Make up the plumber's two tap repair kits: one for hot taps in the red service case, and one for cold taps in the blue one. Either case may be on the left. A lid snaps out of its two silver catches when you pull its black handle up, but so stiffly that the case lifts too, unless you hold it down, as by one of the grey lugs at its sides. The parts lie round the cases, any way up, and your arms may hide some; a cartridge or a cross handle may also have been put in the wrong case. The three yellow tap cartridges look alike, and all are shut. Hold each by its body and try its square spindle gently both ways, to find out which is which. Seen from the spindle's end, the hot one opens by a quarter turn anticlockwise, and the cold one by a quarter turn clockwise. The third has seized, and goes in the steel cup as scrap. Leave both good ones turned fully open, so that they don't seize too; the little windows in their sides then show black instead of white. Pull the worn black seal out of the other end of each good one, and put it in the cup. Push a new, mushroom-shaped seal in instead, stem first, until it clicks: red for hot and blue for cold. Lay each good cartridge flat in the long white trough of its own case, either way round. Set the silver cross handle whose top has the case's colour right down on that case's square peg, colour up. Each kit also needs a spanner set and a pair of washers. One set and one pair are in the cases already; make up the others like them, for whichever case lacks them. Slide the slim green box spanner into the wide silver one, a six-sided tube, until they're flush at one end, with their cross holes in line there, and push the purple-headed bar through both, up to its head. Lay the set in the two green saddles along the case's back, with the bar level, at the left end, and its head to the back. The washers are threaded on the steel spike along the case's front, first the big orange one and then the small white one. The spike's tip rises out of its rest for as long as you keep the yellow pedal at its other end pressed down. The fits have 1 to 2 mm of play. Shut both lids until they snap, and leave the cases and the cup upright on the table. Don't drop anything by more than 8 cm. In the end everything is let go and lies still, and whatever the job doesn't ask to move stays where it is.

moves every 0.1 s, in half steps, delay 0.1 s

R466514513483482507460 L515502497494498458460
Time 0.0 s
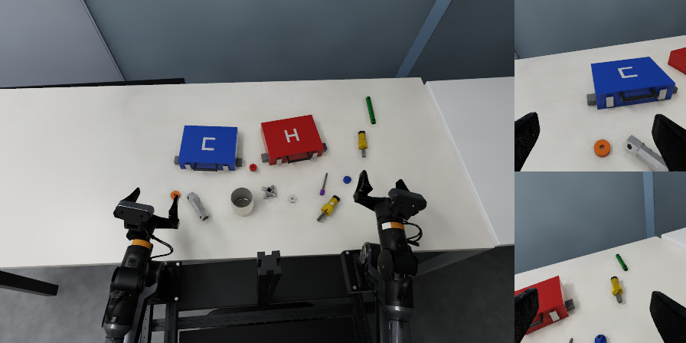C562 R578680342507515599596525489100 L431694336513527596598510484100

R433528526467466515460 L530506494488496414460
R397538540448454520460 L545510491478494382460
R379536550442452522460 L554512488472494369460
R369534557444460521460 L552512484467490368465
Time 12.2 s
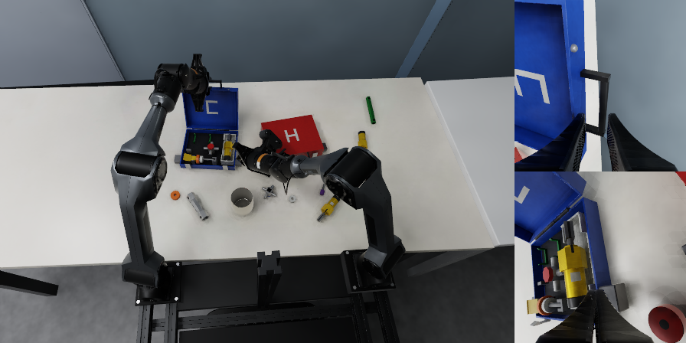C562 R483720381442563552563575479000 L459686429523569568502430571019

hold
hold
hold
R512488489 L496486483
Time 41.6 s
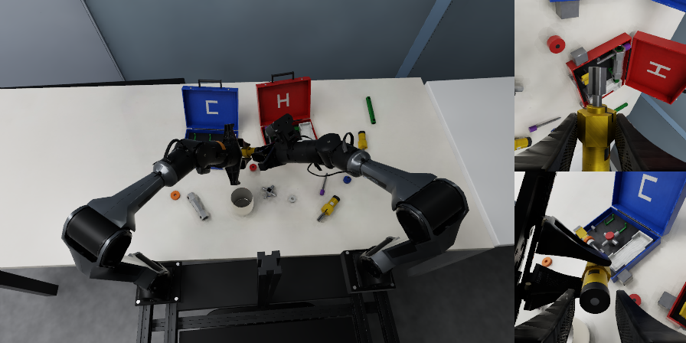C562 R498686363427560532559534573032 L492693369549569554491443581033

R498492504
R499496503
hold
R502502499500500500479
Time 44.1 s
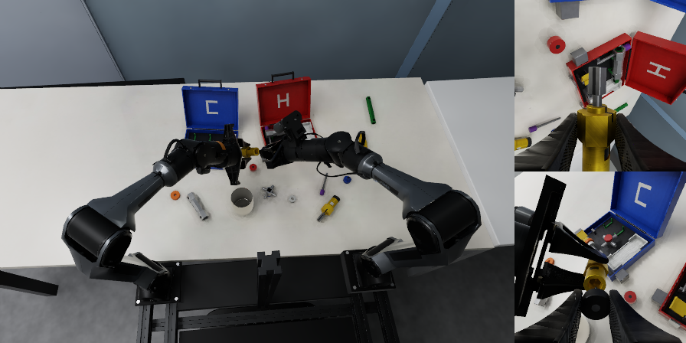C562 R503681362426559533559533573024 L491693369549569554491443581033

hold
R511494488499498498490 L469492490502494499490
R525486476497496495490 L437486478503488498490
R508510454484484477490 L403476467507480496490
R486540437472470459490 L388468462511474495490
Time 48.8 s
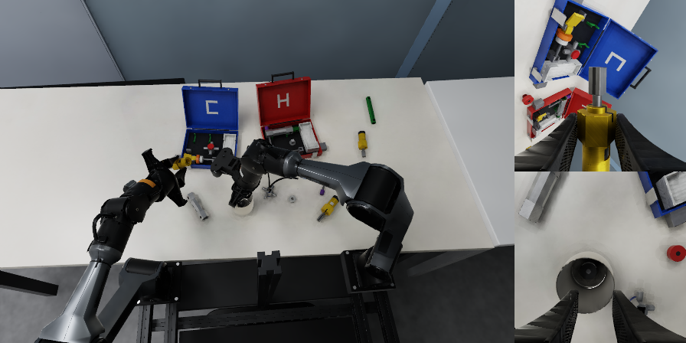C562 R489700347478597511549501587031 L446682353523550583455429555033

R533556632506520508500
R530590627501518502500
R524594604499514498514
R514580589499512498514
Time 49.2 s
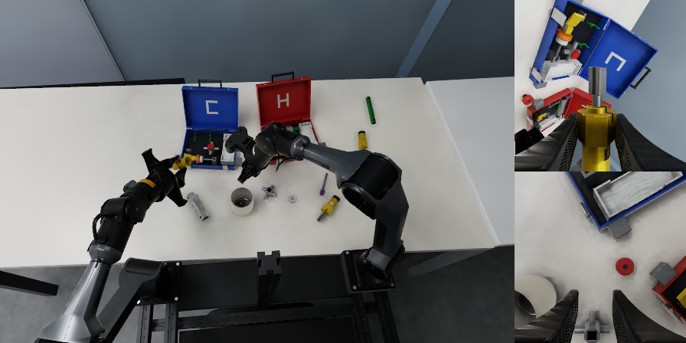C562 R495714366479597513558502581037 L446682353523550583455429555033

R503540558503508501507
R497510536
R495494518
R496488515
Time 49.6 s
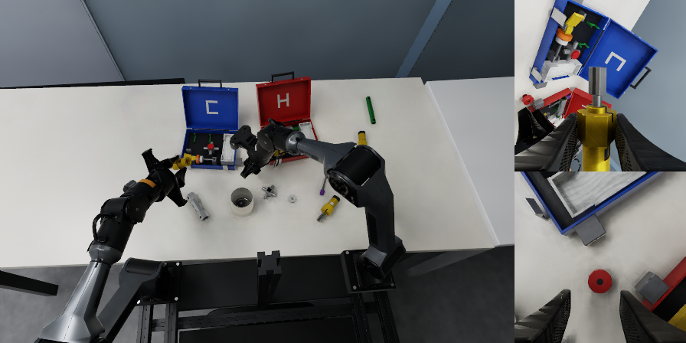C562 R496720371480597513560502580044 L446682353523550583455429555033

R497490514
R497490514
R498492511
R498494508
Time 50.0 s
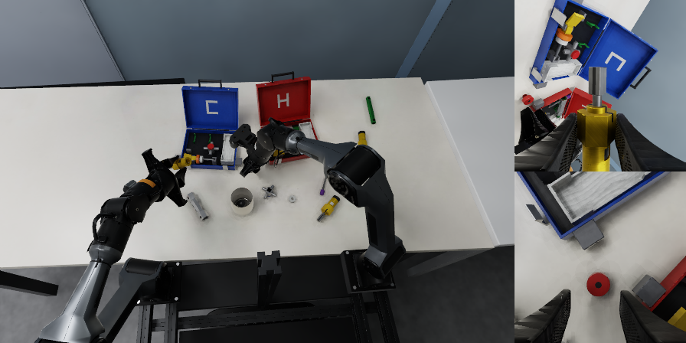C562 R495719373479597514561501579044 L446682353523550583455429555033

R501498504
hold
hold
hold
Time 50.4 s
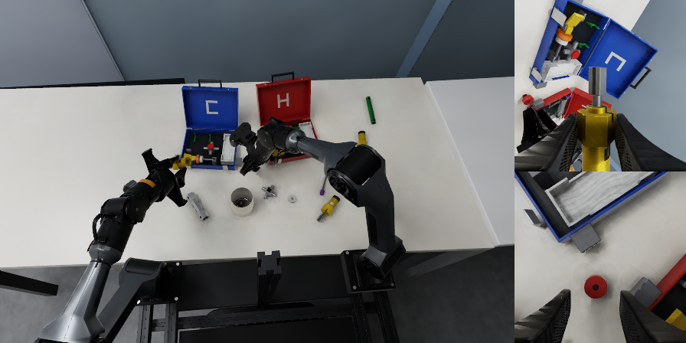C562 R495719373478597515561501579044 L446682353523550583455429555033

hold
R495522503
R490544507500496500500
R488552508
R487548506
R489528502
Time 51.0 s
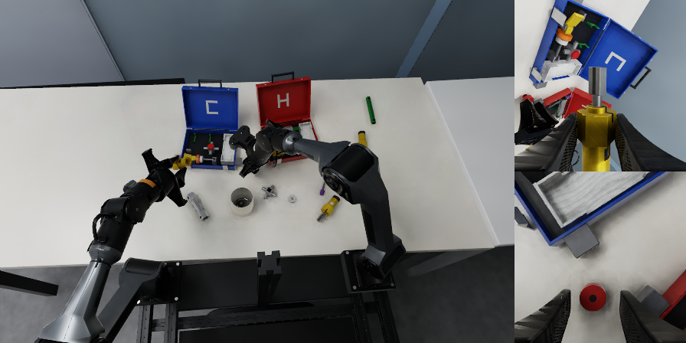C562 R494726375479597515560501580044 L446682353523550583455429555033

R493510500
R493500497
R493498497
R493498497498498501486
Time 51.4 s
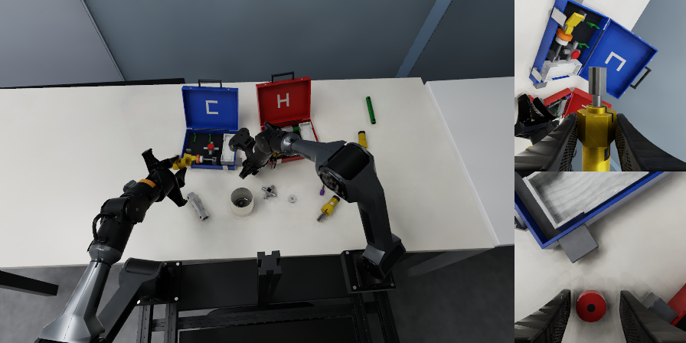C562 R494728375479597515560501580044 L446682353523550583455429555033

R495498496498498501486
R497500495498500501493
R499502496
R499502496
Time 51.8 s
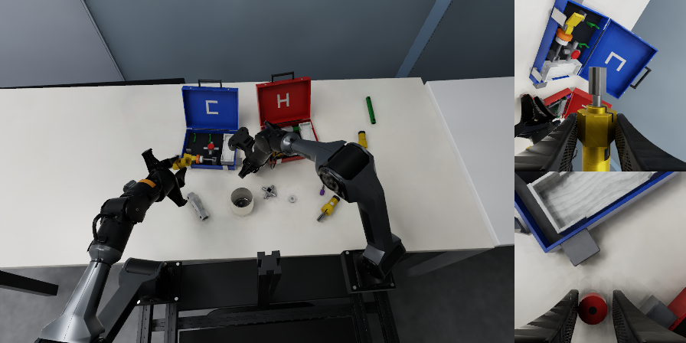C562 R493727375478596515560501580031 L446682353523550583455429555033

R501502494
R501502497499500498480
R501502497499500498480
R501502497499500498487
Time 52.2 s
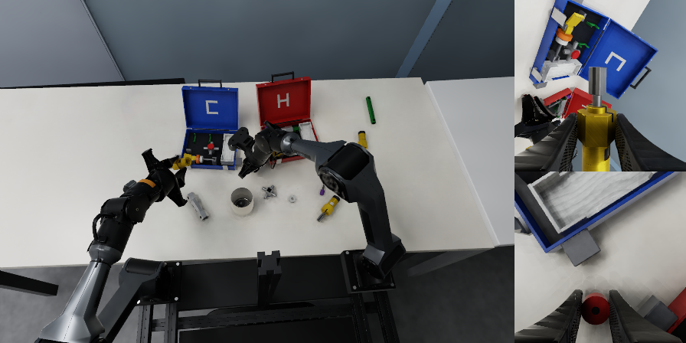C562 R493727375478596515560501580024 L446682353523550583455429555033

R501502497499500498487
R501502497499500498487
hold
hold
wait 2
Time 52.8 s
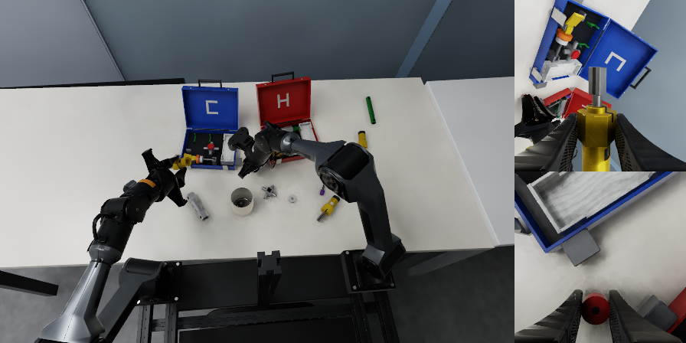C562 R493727375478597514560502580024 L446682353523550583455429555033

R502480499 L529510512486510497490
R502460499 L561520522472520495490
R502418496502496513490 L593528534456528489490
R498380494505492528490 L613536539443532483490
R498352489506488542490 L621538539441532480490
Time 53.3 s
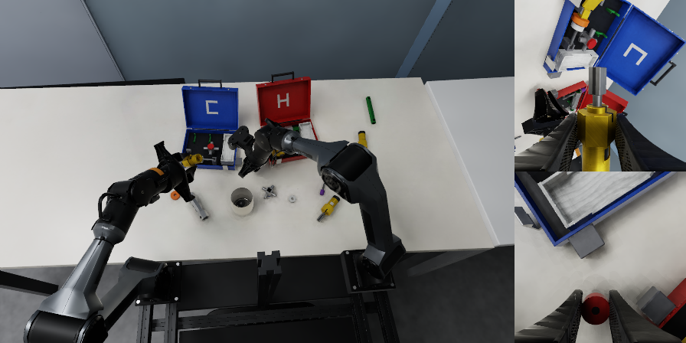C562 R493719373474596513558505581024 L457685358535563569459444572033

R505348482505488547490 L621540537442532479490
R509352474507484553490 L604532526454528482490
R507352471509482557490 L588528520464524486490
R498356468514478563490 L556518508477516491490
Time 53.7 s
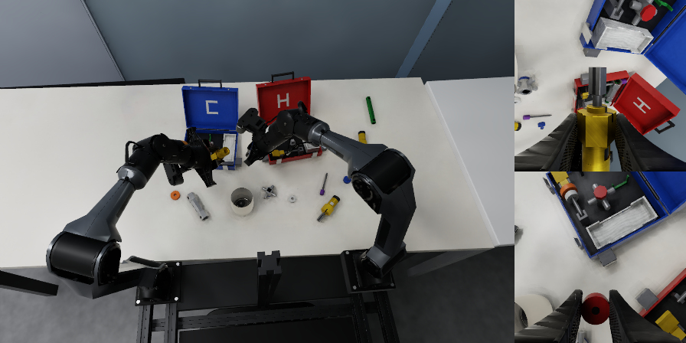C562 R493695370448584512549518585024 L474692365550575544467470589033

R490358463517476565490 L532510500488510496490
R473402467516478557490 L516504494493506497490
R461440474511480545490 L510502493494504499490
R464484483508488526490 L508504494494504499490
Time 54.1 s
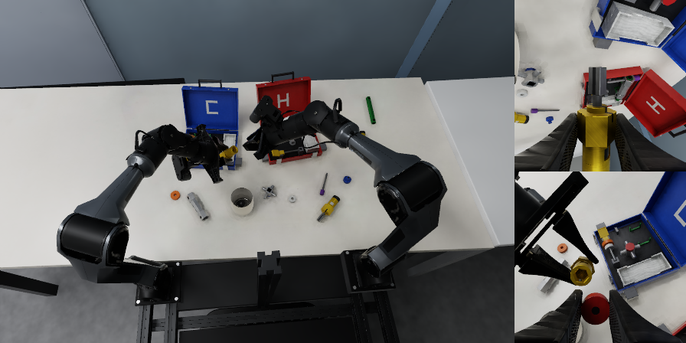C562 R489678365422562509531525592024 L477693365552575540469474591033

R473506492504496514490 L508504494494504499490
R484514498 L507502496
R494512502 L505502497
R501506504
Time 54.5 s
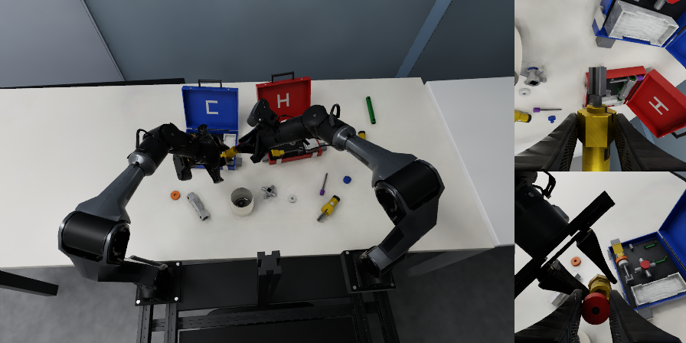C562 R485678363419558507526526593024 L478693365553576538470475592033

R503502508
R503502505
R503502505
R503502505
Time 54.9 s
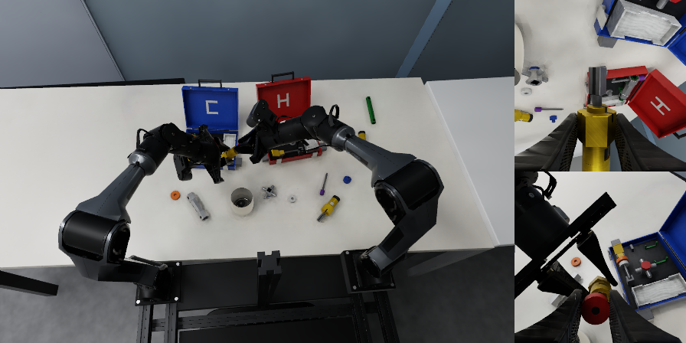C562 R485679364419558507527526593024 L478693365553576537470476592033

hold
hold
hold
hold
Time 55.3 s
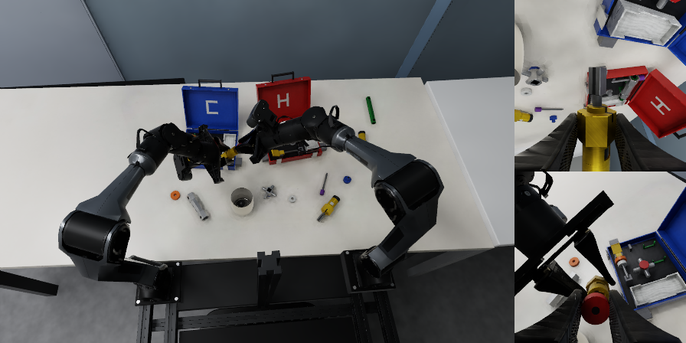C562 R486679364419558508527525593024 L478693365553576537470476592033

R498502504501500497490
R494506506499498496490
R496504505
R496502505
R494502502
R492504503
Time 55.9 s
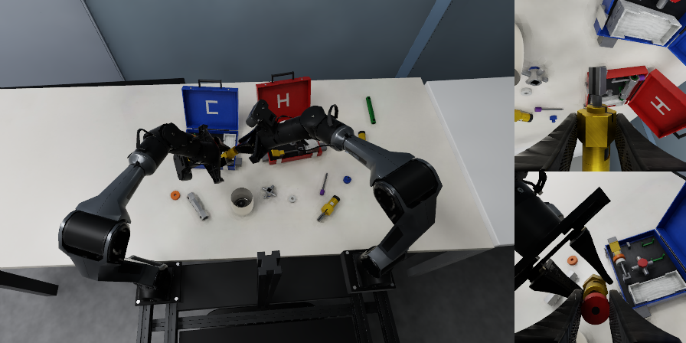C562 R486680365419559508528525593024 L478693365553576537470476592033

R489506502
R488506501
R487506502
R487506502
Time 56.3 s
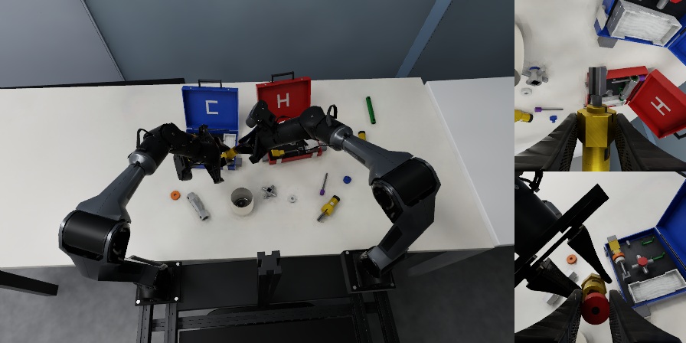C562 R485681365420559508528525593024 L478693365553576537470476592033

R487504502
R488504501
R488504501
R488504501
R488504501
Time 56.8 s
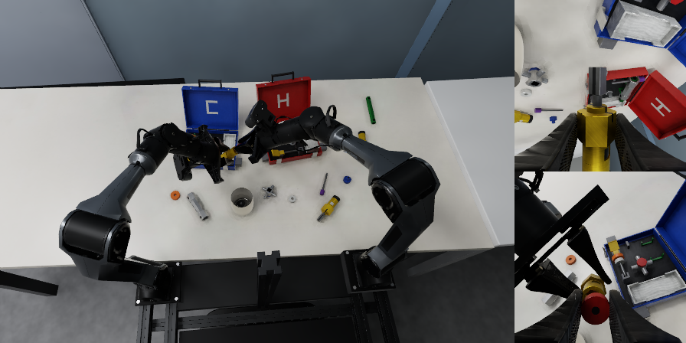C562 R485681365420559508528525593024 L478694365553576537470476592033

R492504498 L502496499
R494504499 L503496498
R496502498 L503496498
R496502498 L503496498
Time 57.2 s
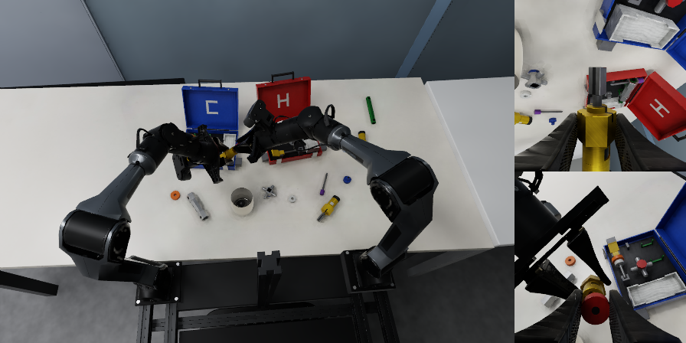C562 R484681366420559508528525593024 L477694365552577537470476592033

R498504497 L505496497
R504498502
R507494503 L497498502
R504494502
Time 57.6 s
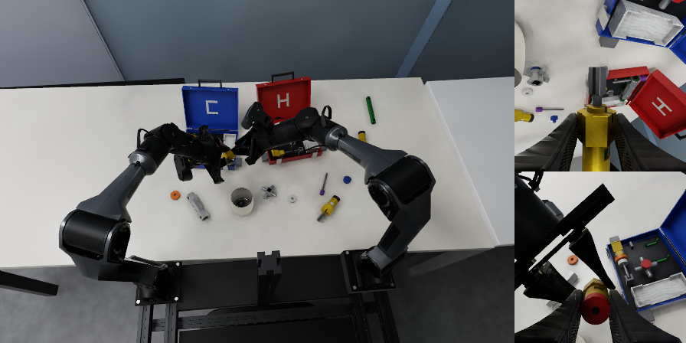C562 R483682365420559507527525593024 L478693365553576537470476593033

R504494502
R504496502
R504496502
R504496502
R504496502
R504496502
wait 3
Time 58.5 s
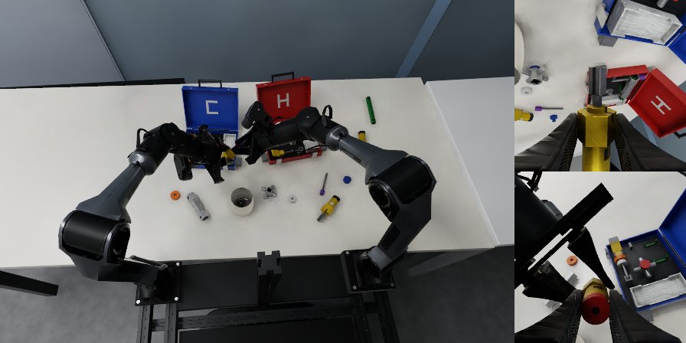C562 R483682365420559507527525593024 L478693365554576537470476592033

hold
R497506499501500497490
R492510498
R492510498
R493508497
R493508497
R493508497
R493508497
R493508497
R494508499
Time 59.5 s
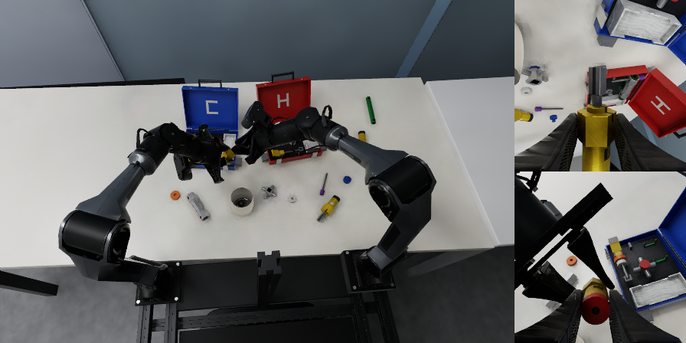C562 R483682365420559508528525593024 L478693365553576537470476592033

R496508498
R497506499
R498506501
R500506500
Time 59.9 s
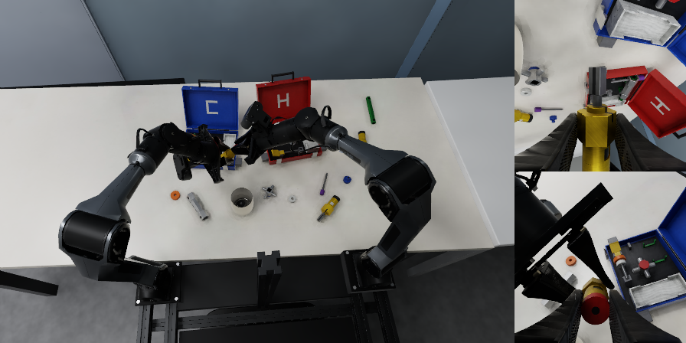C562 R483682365420559508528524593024 L478693365553576537470476592033

R500506500
R500506500
R500504500
R500504500
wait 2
R502502499499500498514
R502502499499500498512
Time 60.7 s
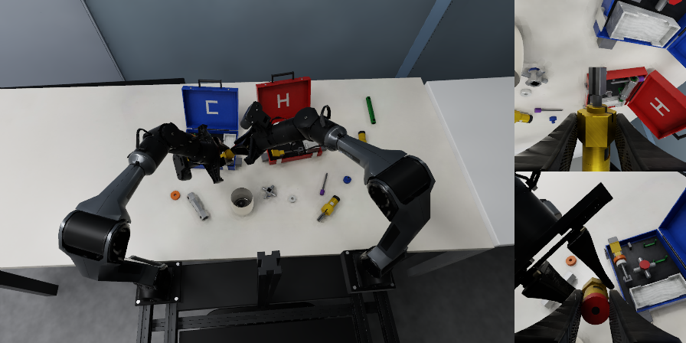C562 R482683365420560508527525593027 L478693365553576537470476592033

R500502500499500498508
R499490498
R499486498
R499486498
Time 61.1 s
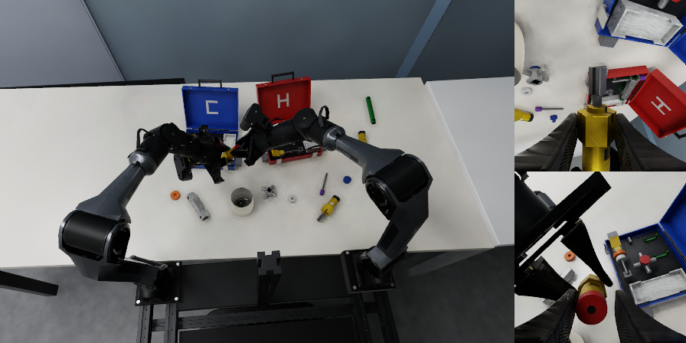C562 R483685365421561507528525593035 L478693365553576537470476592033

R518472498
R538458496
R553450493490512507500
R560452489475522510500
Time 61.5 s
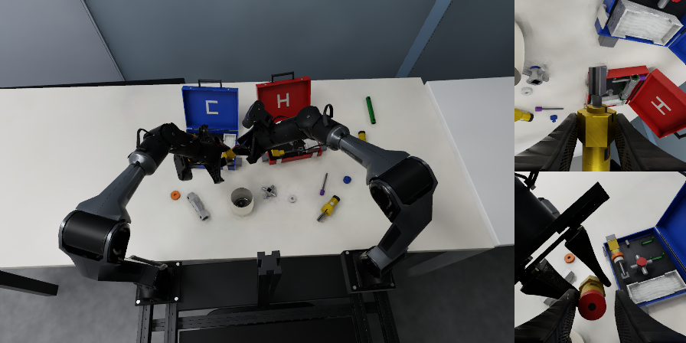C562 R486679366420560510529524592035 L478693365554576537470476592033

R557458481441542520500 L516478502517516493490
R554462476414558529500 L531456503532532486490
R545464474392568537500 L543444503545544481490
R538464477385570541500 L544442501552548480490
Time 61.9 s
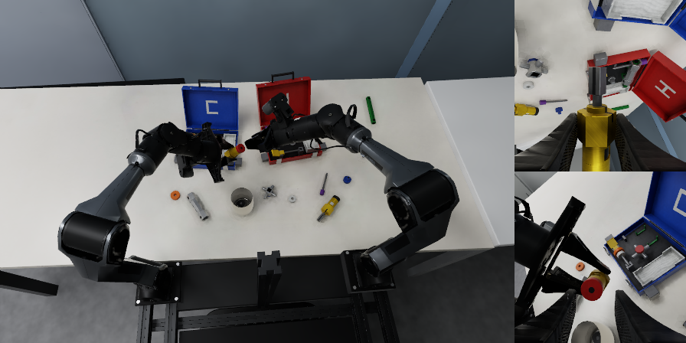C562 R495672364417554512548560564035 L483688366563567538482465592033

R533466478382566543500 L543446500556546479490
R530466477380562544500 L541450496559544480490
R534462475383560548500 L543448495563538479490
R537458473385558548500 L545446496566536480490
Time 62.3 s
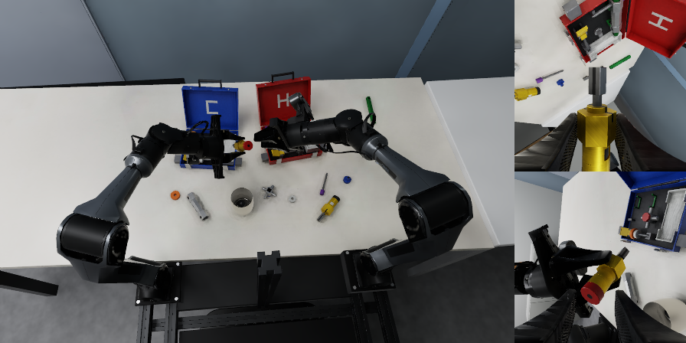C562 R500667362411542516542591493035 L490679366580546538499437578033

R527468479424538534500 L547444498564530481490
R514480486458518521500 L547442498563526482490
R505492489485504510500 L533464495541516489490
R503496491493500504500 L520486494518510495490
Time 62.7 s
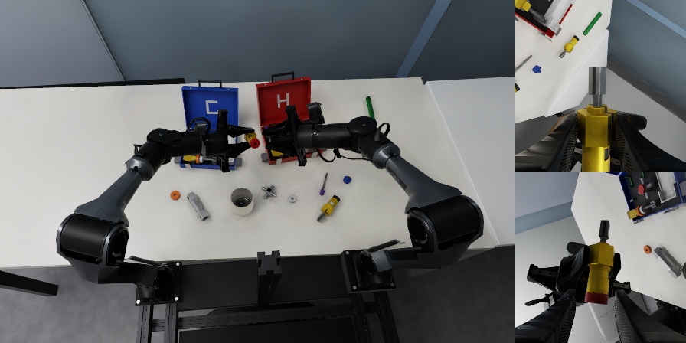C562 R503663360409535520525588459035 L497669367589524539502414550033

R502498492 L510502493
R503498493 L506508494
R503500493 L506508494
R502500496 L506508494
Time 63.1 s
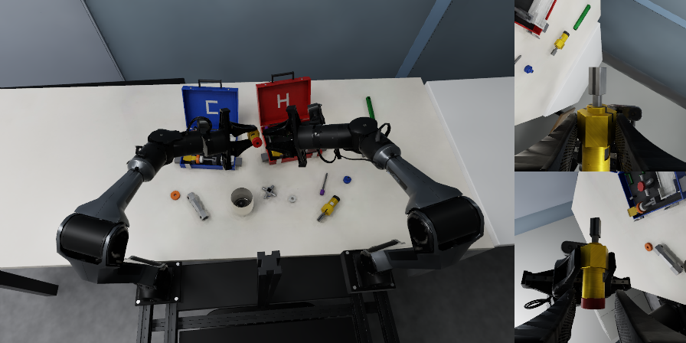C562 R504663360408535519524587458035 L497668367589523539502413549033

L504508495
L502506496
L501506497
L501504497
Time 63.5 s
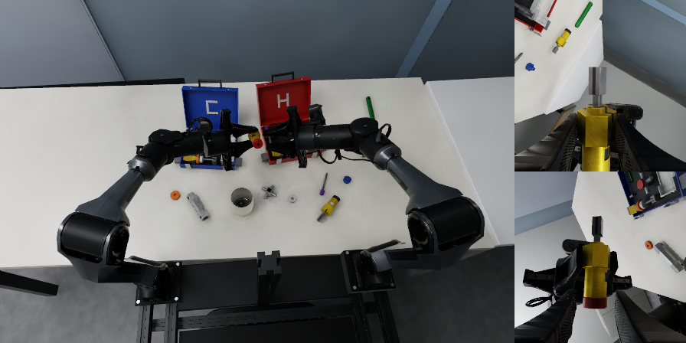C562 R504663359408534519524587457035 L498669366590523537502413550033

hold
hold
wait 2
R483508500498498501500
R464516500
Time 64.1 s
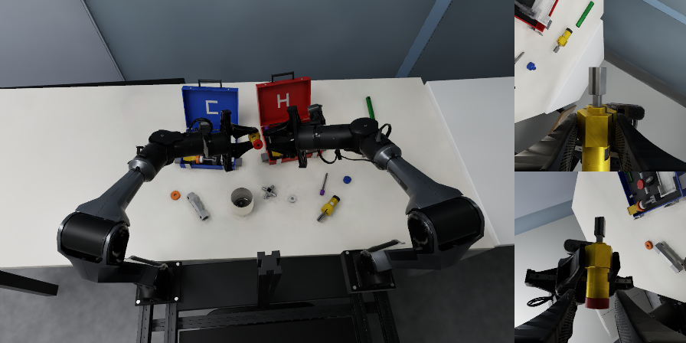C562 R504663359408534519524587457035 L498669366590524537502413550033

R456520503
R456526510
R473520513
R485514513
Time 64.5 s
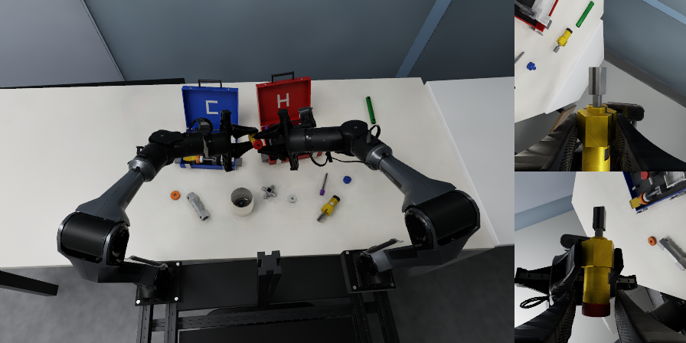C562 R498665358407533516524587457035 L498669366590524537502413550033

R493508512
R495506511
R495506511500502500495
R494506509500502500495
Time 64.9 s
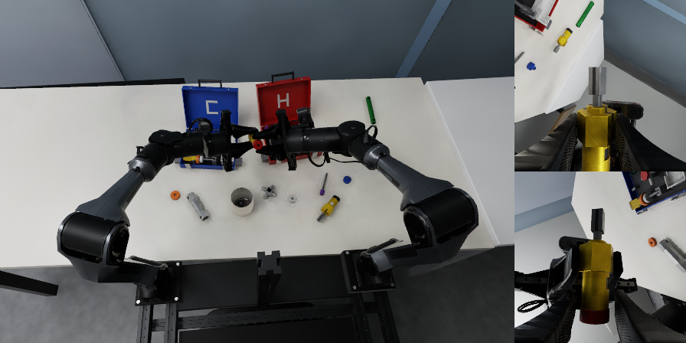C562 R497665359407533517523587457033 L498669366590524537502413550033

R496504508
R497502507
hold
hold
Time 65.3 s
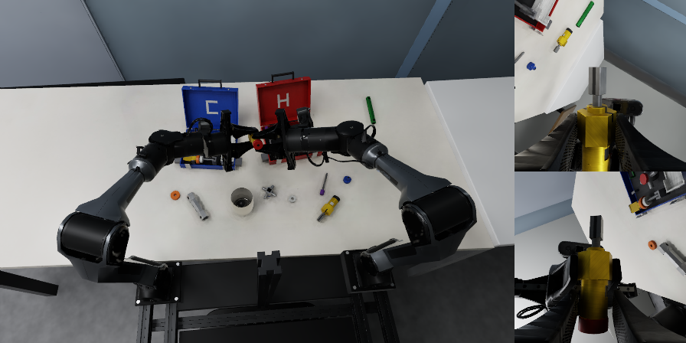C562 R497666360407533518523587456031 L498669366590524537502413550033

R500498500500500500480
R500500500500500500480
R499500498500500500488
R500500500500500500487
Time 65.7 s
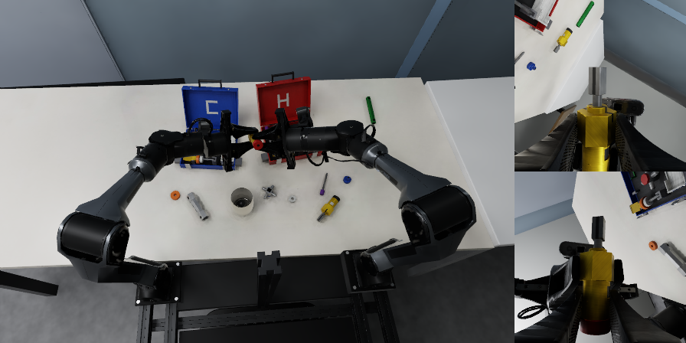C562 R497666360407533518523587457024 L498669366590524537502413550033

R500500500500500500487
hold
hold
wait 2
L500498500502500499514
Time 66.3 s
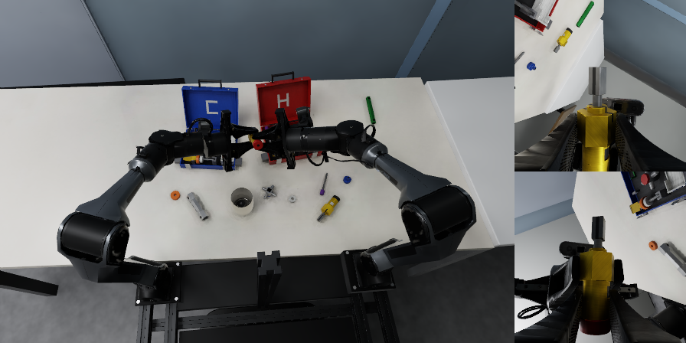C562 R497666360407533518523587457024 L498669366590524537502413550033

L500500500500500500509
L500500500500500500505
hold
hold
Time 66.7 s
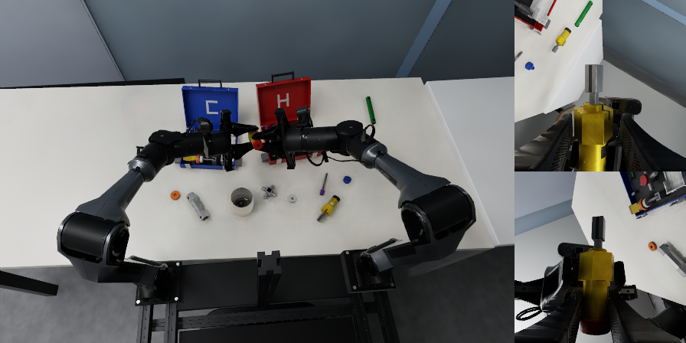C562 R497666360408534518523587456024 L498669366590523537501413550041

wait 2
L474496491
L452490482
R528522520507504486490 L447490478
R553548544516510470490 L456492481501498502500
R585572568529512449490 L462500482500492500500
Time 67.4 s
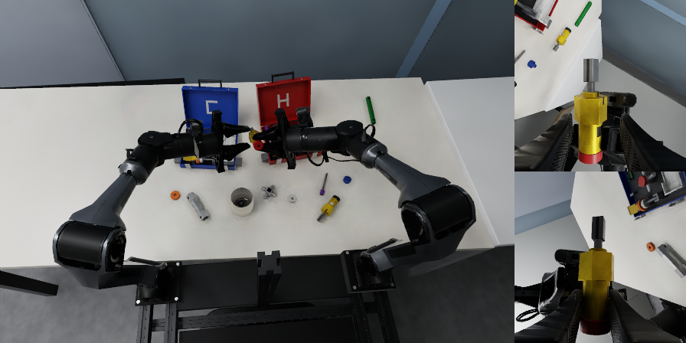C562 R499669362410538520527587458024 L491667364590523537501413549041

R602586588539512435490 L458506485500484500500
R612590595546506425490 L470508491500488500500
R616588600551500418490 L483504500500492500500
R617588599553490414490 L490500507501494502500
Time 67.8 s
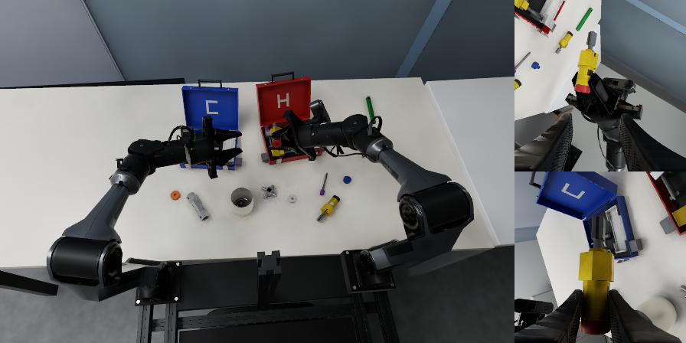C562 R515683374429563532558578476024 L487668361588523541499413550041

R619586601552484412490 L492500506501494502500
R616588598548476410490 L490500507
R614590597543472411490 L493502507
R604592589536468418490 L494502506
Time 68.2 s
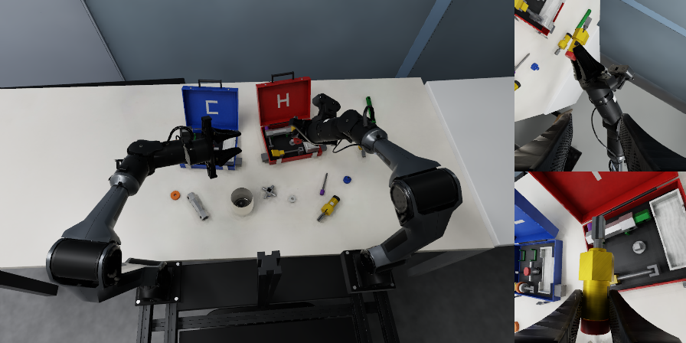C562 R532699387459581542590545502024 L487667361588523542499413549041

R595594583531466424490 L495502503
R568580562522474447490
R545566545515482466490
R524534532512492485490
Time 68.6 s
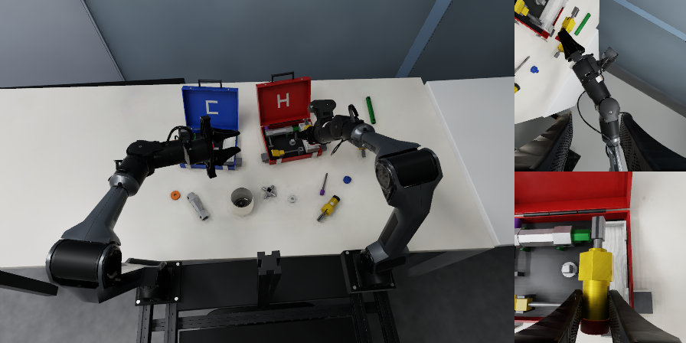C562 R543715396479587544597512521024 L486668362587523543498413550041

R515512522510498493490
R511498517508500497490
R512496514508502497490
R511496512506502498490
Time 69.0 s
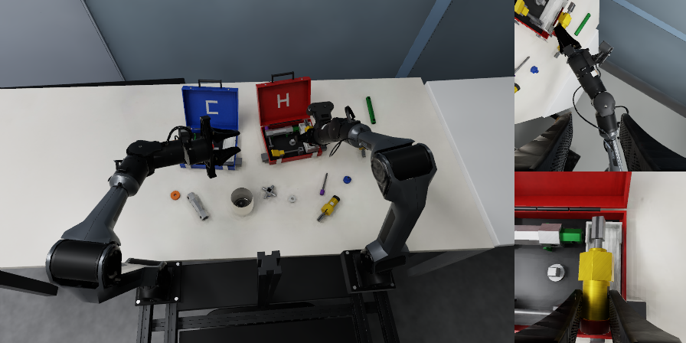C562 R544717397480587545597510523024 L486668362587523543498413550041

R511496512506502498490
R508498509
R506498506
R504500502
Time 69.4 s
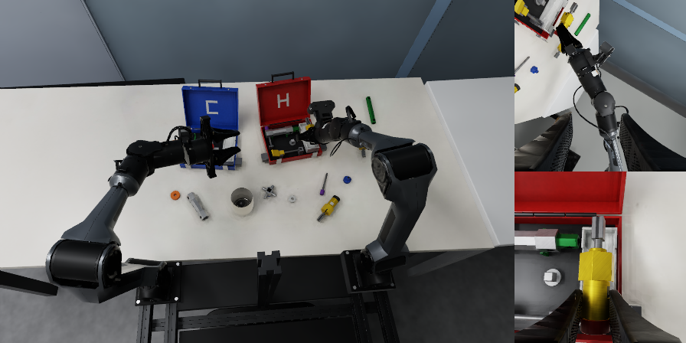C562 R545716398481586547597509523024 L486668362587523543498413550041

hold
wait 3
R499504498
R500506500497500499490
R500508500496498501490
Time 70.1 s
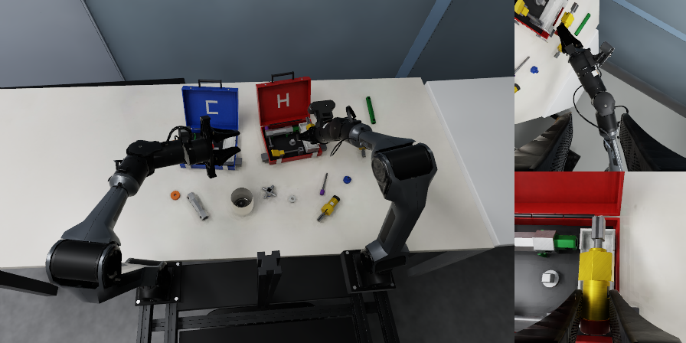C562 R545717398481586547597509523024 L486668362587523543498413550041

R500508500494498499490
R497512499
R496514501
R496516501
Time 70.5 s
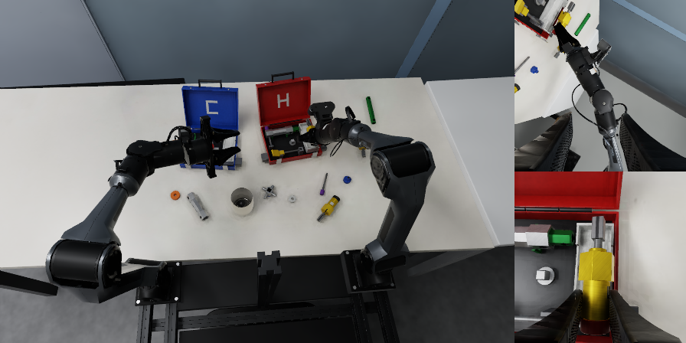C562 R546720398482587545597508523024 L486668362587523543498413550041

R494516502
R495508503
R496504501
R496502498
